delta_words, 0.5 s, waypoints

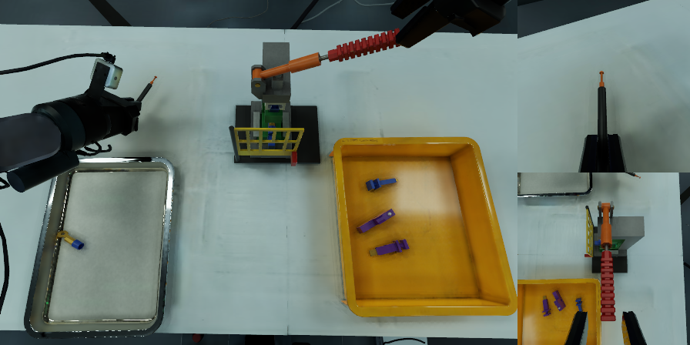R 170 256 258, -41 91 0, 1 0 100, 31. L -274 554 322, 33 68 65, 89 -1 -45, 9. Camera 612, 1 96 29, 100 -1 0

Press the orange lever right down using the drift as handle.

R right 0 tipaway 0 open 1 L right 3 up 27 near 11 tipaway 0 close 9
